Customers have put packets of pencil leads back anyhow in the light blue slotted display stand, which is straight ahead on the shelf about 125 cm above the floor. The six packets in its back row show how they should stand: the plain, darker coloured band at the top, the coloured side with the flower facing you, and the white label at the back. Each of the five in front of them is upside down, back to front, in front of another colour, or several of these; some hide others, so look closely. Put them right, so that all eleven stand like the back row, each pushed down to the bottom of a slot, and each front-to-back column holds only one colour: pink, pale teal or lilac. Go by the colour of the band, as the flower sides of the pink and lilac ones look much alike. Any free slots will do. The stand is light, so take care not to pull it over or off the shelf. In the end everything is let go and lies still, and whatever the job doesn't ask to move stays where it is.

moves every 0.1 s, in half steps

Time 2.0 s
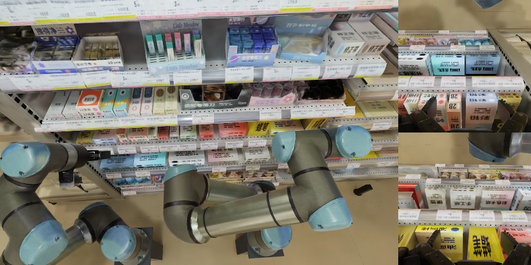C556 R585665343499588548400502493088 L405664334498587549400499496088

R487488500499488494500 L510482502500490491500
R473476501496478488500 L518466504500480482500
R452454503495458478500 L539432509499460464500
R439442505493448474500 L549412510498450454500
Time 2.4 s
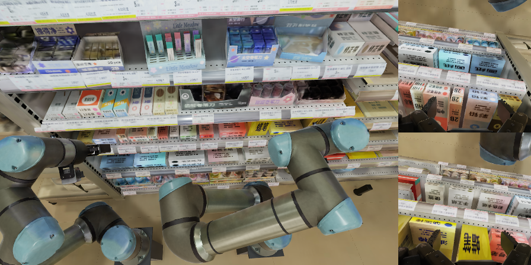C556 R579660343499589546403510477088 L409657335502587549403513481088

R424428506494434467500 L559390514497438443500
R417424506493430465500 L562384515493434440500
R411418507495424464500 L566380517493432436500
R409414508496422463500 L568380516494434433500
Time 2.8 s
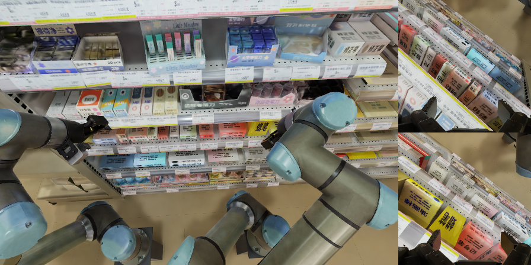C556 R564646344499591542427528437088 L420636337515585550430545444088

R407412509501418463500 L568380516495436426500
R406412507503418462500 L568378516493438422500
R406412507509418461500 L565378515491442414500
R404410508513420461500 L567378514488446409500
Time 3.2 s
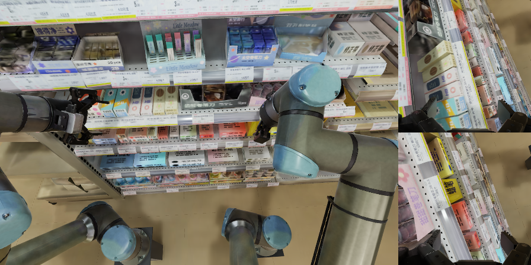C556 R547630345499590544476542413088 L432614340536575556484564424088

R405412510520420460500 L563382516482454403500
R404412510523422458500 L563384516480460402500
R404412510529422453500 L558390515474470400500
R404410510533424451500 L558394512470476401500
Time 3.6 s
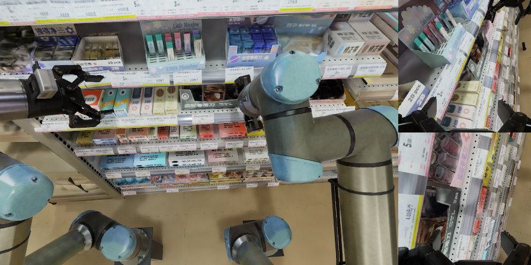C556 R532616347498584554524553419088 L443595342559555559534550420088

R405408510539428445500 L548410513466486410500
R405408510543432445500 L544418511466492419500
R403410509549436440500 L532444508472498443500
R404410510552440436500 L523460506478500459500
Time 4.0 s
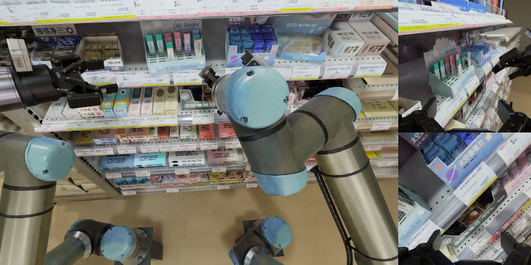C556 R513597349496564576577551461088 L451579344579529554555506417088

R403410509555448430500 L509484504491502482500
R405412510556454427500 L504492503495500491500
R415424507552464432500
R427432507547472439500
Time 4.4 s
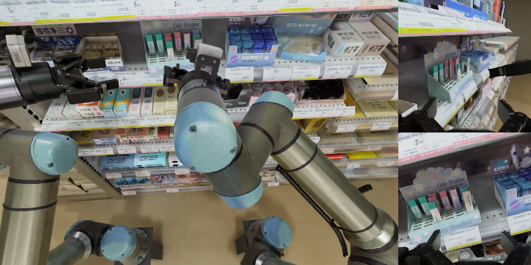C556 R497582350495537593598518498088 L452578344581526553555500417088

R448454505534482457500
R461466503524488469500
R482486500510496485500
R489496501505498493500
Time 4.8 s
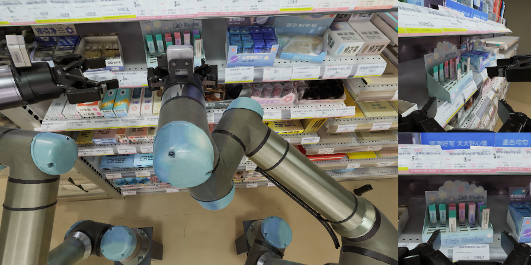C556 R491576351494524597600500506088 L452578344581526553555500417088

hold
hold
hold
hold
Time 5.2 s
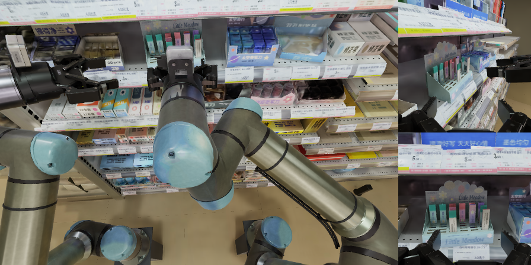C556 R491576351494524597600500506088 L452578344581526553555500417088

R505500497495490496460
R512500496491478491460
R520502491484460483460 L505500504499496503460
R524504490482450480461 L509502509497492506460
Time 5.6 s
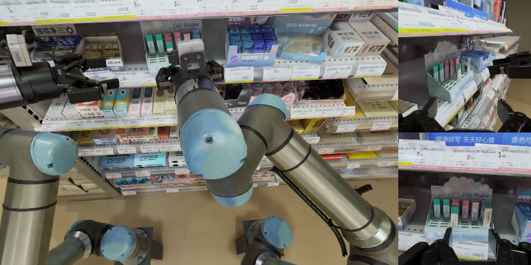C556 R493576350480531593597494522051 L452578345580527554556500417079

R527504488484442474476 L515504515492482511460
R526502489487442475487 L519506519490476515460
R526500489492444477500 L525506521488472516469
R526500489496448480500 L526506523488472516480
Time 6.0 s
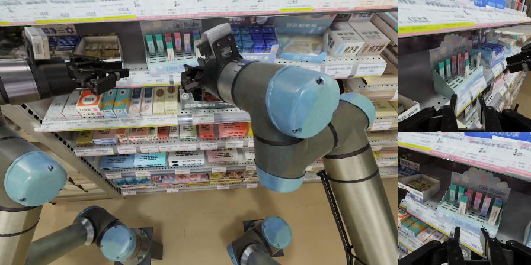C556 R497577348455543578581484556032 L456579348568538563568500426029

R526500489501448481500 L527506522487472514494
R526498489504448482500 L528506523487470514500
R524498490506450486500 L536508526486460512500
R521496489509454486500 L543508529485452510500
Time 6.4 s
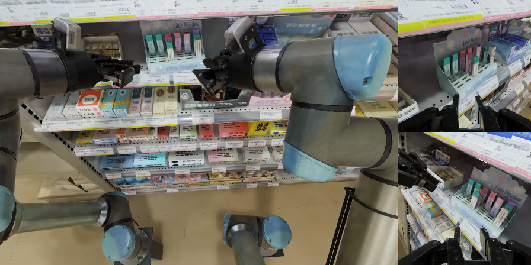C556 R501578346439548563560476576032 L461581352553548570580500439025

R518496491509462491500 L554508530491442505500
R517496493510466493500 L561510529495438503500
R516500496509468495500 L565510520506438499500
R516500496509466495500 L560508515514440497500
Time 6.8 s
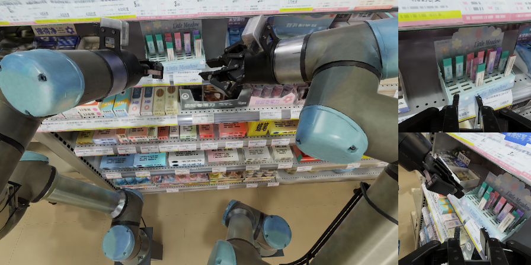C556 R504578344428548550540469586032 L471583357523552582596501473025

R518500495512464496500 L554508508522448495500
R520500494512460498500 L548506504525452496500
R522500495515456499500 L541506501524460498500
R523500492516452500500 L536504499523464501500
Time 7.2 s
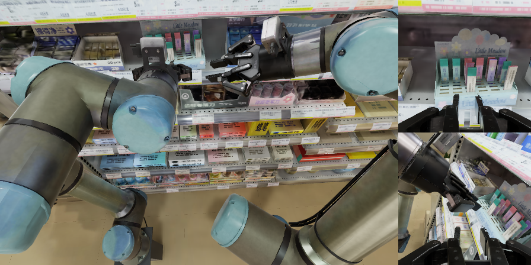C556 R508578342417546532514461591032 L480584358494537592600500507025

R521500493514460501500 L527504499517476502500
R517500493512468501500 L518502500512484501500
R510500497506484499500 L509502500504492500500
R504500500502492499500
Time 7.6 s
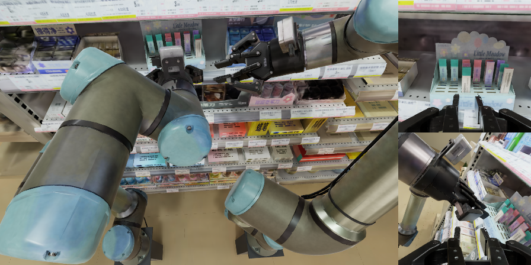C556 R511578341412544520498456590032 L484584358484531594599500516025

hold
hold
hold
hold
L497500515
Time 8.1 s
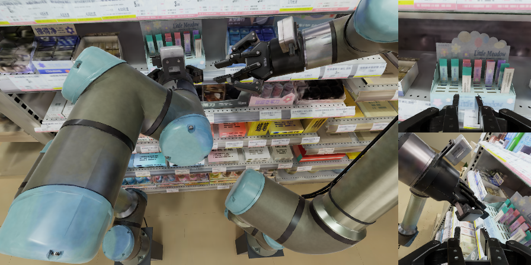C556 R511578342412544520498456590032 L484585358484531594599500517025

L495500530
L492500540
L491500539
L491500534
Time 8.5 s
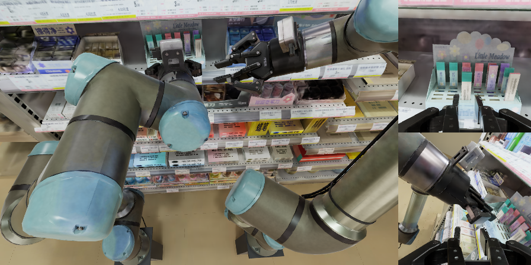C556 R511578342412544519498456590032 L483585365484531594599500517025

L492500532
L494500528
L493500526
L496498522
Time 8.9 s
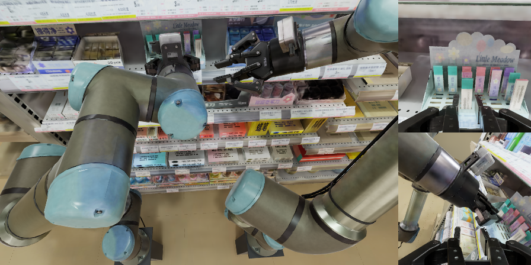C556 R511578342412544519498456590032 L482585370484531594599500517025

L494498519
L497498511
L497500504
L500500500500500500475
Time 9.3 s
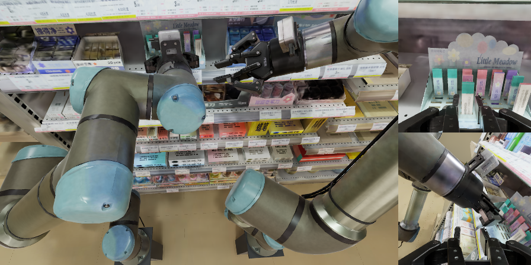C556 R511578342412544519498456590032 L481585372484531594599500517025

L500500500500500500475
L500500500500500500476
L500500500500500500485
L500500500500500500485
L500500500500500500485
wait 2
L500488500
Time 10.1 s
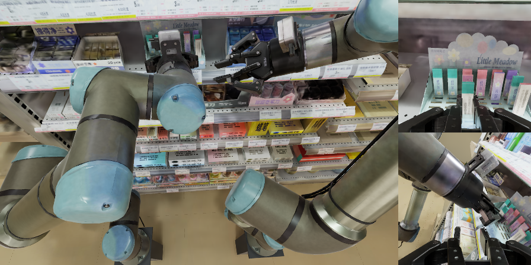C556 R511578342412544519498456590032 L481585372484531594599500517016

L500476500
L500464500
L501464502
L503472489
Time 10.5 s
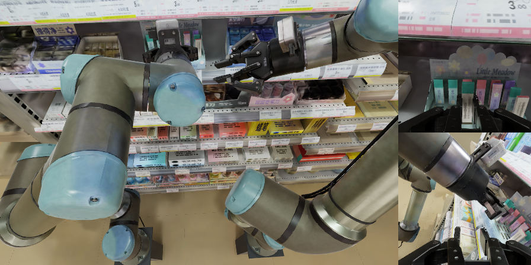C556 R511578342412544519498456590032 L481579371484531594599500517016

L506484477
L511496458499514503490
L515504451498528505490
R486500499 L515508460498542510490
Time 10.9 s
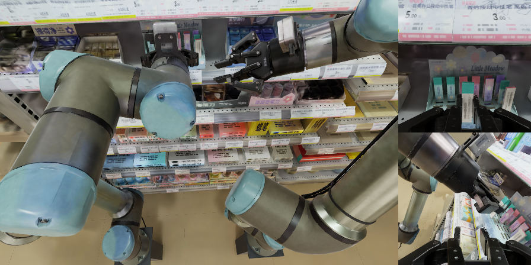C556 R511578342412544519498456590032 L483578365493532595600502506016

R471500497 L512506476498544510490
R451500497503500501500 L510506485501544511490
R442500497 L509506486501542511490
R441500495 L510508485503544510490
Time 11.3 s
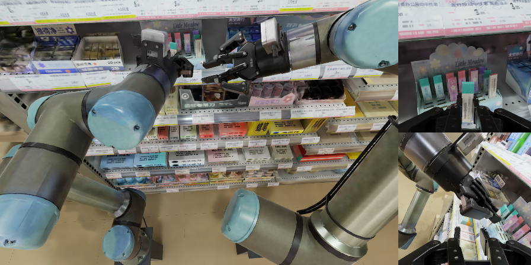C556 R502578341412544520498455589032 L485579362517532593597509480016

R447498494 L510508485503544510490
R464500496 L511510483506550511490
R474500498 L513510482508552511490
R488500499 L514510479515560510490
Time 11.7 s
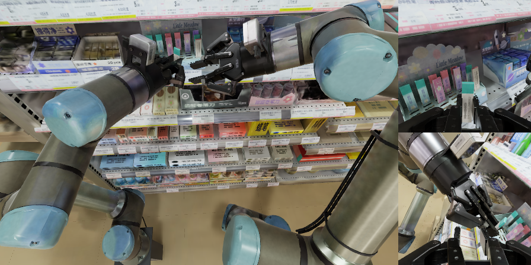C556 R496578341412544520498455589032 L487581359540531587588515455016

R495500498 L517510477518566508490
L516510478519564506490
L512508480520558503490
L512510480518552500490
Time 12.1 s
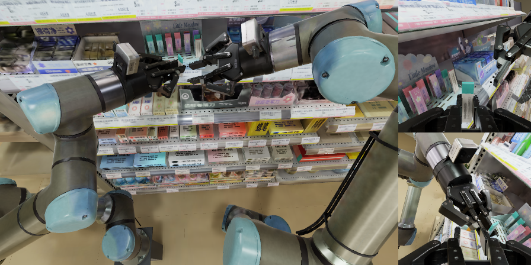C556 R496578341412544520498455589032 L490582354572523565560526425016

L513510482520550499490
L513510482520550494490
L513510482520550491490
L514512479520554487490
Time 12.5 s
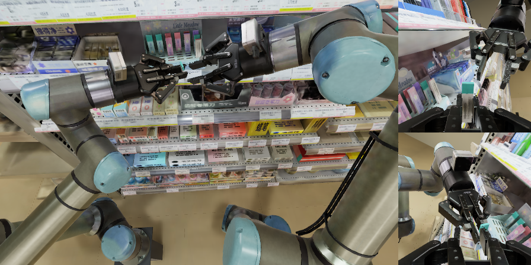C556 R496578341412544520498455589032 L493584351590513541535534413016

L515512476521558484490
L514512479522558482490
L512512480519554481490
L508508485514540484490
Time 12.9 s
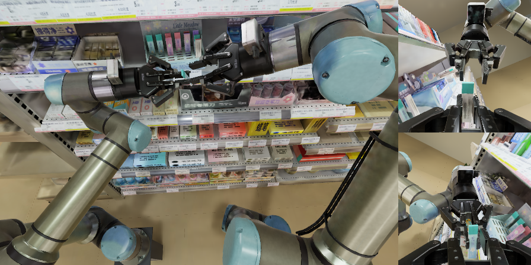C556 R496578341412544520498455589032 L495586347600498509509543410016

L505506488507528487490
L503502496503512494490
hold
hold
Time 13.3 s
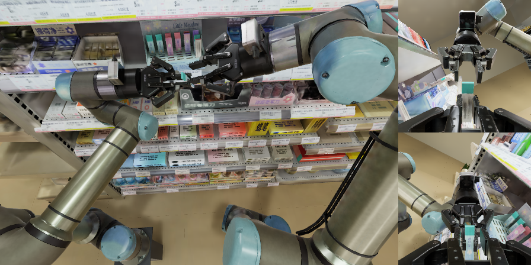C556 R496578341412544520498455589032 L496586346600494500503545411016

hold
hold
R492504502500500500493
R485508506502500499493
R480510506500500500494
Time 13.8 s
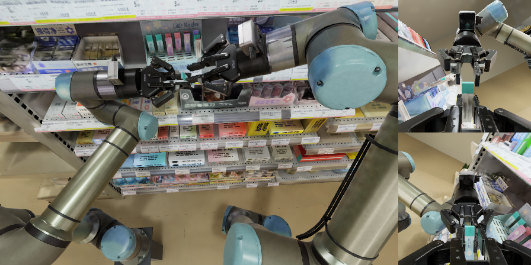C556 R494579341412544520498455589025 L496586346600494500503545411016

R482510505
R481508503
R481508503
R483506502
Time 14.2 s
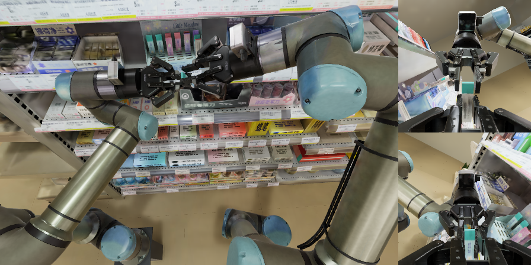C556 R491580342412544520498455589025 L496586346600494500503545411016

R486508503
R491504500
R496502500
R499500498502500499475
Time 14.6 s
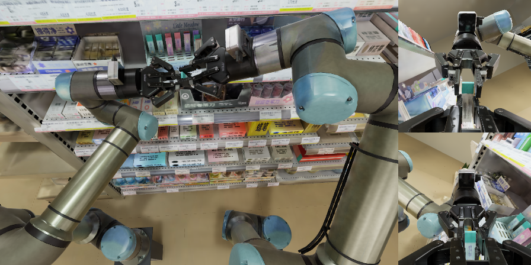C556 R490581343412544520498455589024 L496586346600494500503545411016

R500500500502500499475
R500500500499500498476
R500500500499500498485
R500500500500500500485
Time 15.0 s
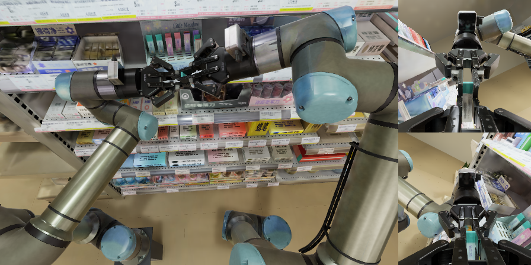C556 R490581342413544520498455589016 L496586346600494500503545411016

R500500500500500500485
hold
hold
hold
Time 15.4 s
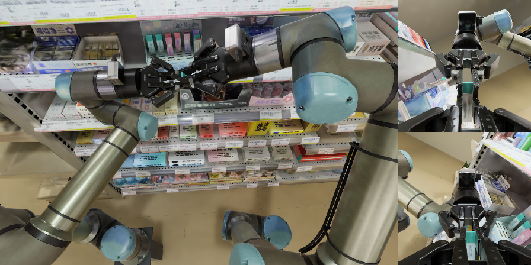C556 R490581342413544520498455589016 L496586346600494500503545411016

L499500498500500500515
L499500498500500500515
L499500498500500500515
L501502502500500500507
